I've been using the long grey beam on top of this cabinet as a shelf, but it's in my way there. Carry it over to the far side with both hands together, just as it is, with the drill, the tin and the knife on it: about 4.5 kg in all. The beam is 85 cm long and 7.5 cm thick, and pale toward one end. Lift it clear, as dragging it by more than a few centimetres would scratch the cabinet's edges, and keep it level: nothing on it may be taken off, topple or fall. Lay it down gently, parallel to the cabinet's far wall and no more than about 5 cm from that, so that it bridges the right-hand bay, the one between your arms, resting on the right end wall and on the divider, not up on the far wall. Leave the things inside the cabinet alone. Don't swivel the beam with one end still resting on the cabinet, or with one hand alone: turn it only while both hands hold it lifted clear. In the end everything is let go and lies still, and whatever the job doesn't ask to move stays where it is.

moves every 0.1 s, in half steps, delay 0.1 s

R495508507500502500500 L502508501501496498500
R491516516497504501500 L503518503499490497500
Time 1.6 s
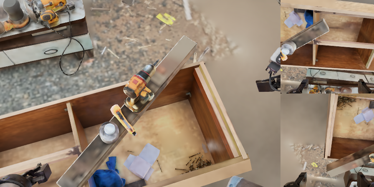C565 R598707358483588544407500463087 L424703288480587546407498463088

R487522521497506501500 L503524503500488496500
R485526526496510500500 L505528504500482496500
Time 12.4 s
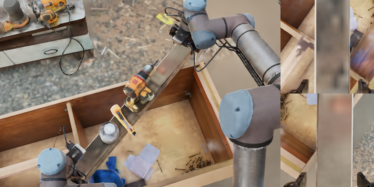C565 R549790439500600504422497562087 L437795302500600504578503437088

R495508507 L502506501
R495506507 L502506501
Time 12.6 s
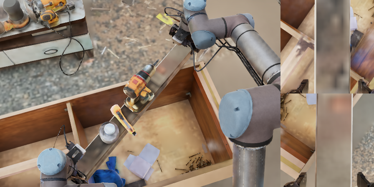C565 R549790439500600504422497562087 L437795302500600504578503437088

R496504505 L502506501
R497504503 L500504500
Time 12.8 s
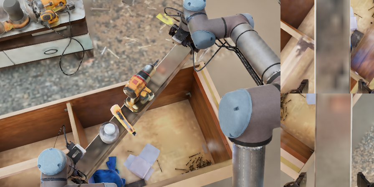C565 R549790440500600504422497562087 L437796302500600504578503437088

R497502503
hold
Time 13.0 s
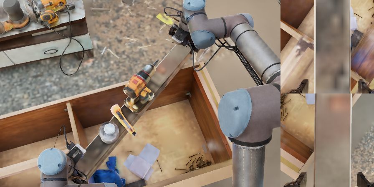C565 R549790440500600504422497562087 L437796302500600504578503437088

hold
hold
hold
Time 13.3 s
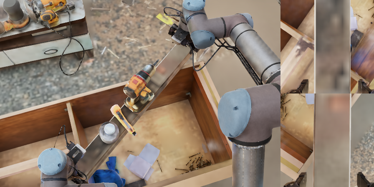C565 R548791440500600504422497562087 L437796302500600504578503437088

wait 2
R502506501 L500506500
R504512502500502500500 L501514503
R503520503 L501522503
R505526504 L500530504
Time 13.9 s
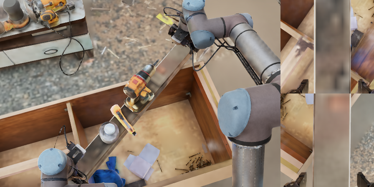C565 R548791440500600504422497562087 L437797302500600504578503437088

R505534504 L500536504
R505540504 L500542504
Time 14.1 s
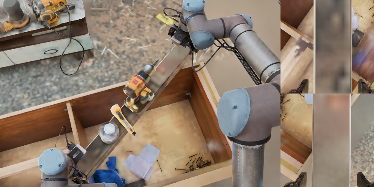C565 R548792441500600504422497563087 L437798302500600504578503437088

R503544503 L501544503
R503548503 L501546503
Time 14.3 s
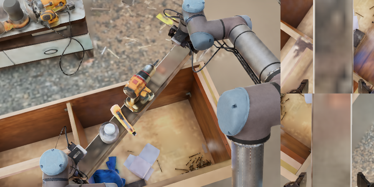C565 R549795441500600504422497563087 L437801303500600504578503437088

R501550503 L501548503
R501550503 L501548503
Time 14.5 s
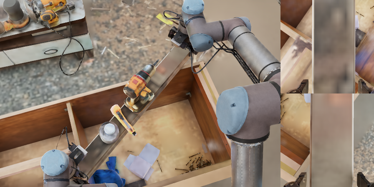C565 R549797441500600504422497563087 L437804303500600504578503437088

R502548501 L501546503
R502546501 L501544503
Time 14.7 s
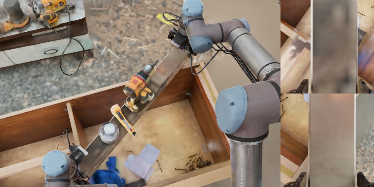C565 R549800441500600504422497563087 L437806303500600504578503437088

R502536501 L499536502
R502530501 L499528502
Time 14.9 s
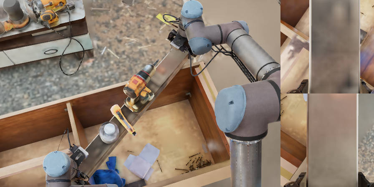C565 R549803441500600504422497563087 L437809303500600504578503437088

R502524501 L500522500
R502516501502500501492 L500516500500498500492
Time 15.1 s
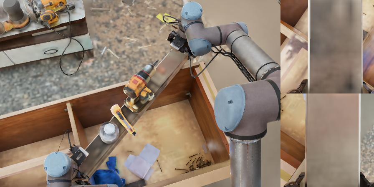C565 R549805441500600504422497563087 L437811303500600504578503437088

R502512501502500501492 L500510500500500500492
R502506501502500501492 L500506500500500500492
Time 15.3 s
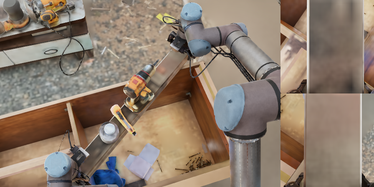C565 R549806441499600504422497563087 L437812303500600504578503437088

R503504499
hold
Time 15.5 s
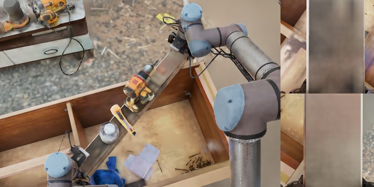C565 R549806442499600504422497563080 L437813303500600504578503437081

hold
hold
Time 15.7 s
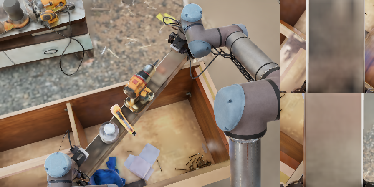C565 R549807441499600505422496563079 L437813303500600504578503437080

hold
hold
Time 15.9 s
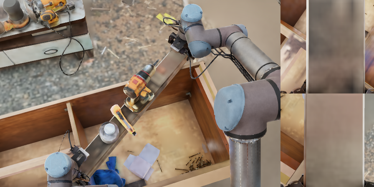C565 R549807441499600505422497563079 L437813303500600504578503437080

hold
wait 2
R499498502500500500488 L500500500500498500488
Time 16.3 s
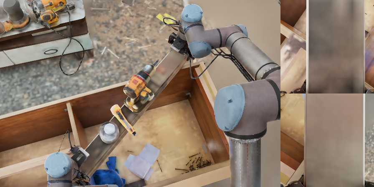C565 R549807441499600505422496563079 L437813303500600504577503437080

R500498500500500500488 L500500500500498500488
R500498500500500500488 L500500500500500500488
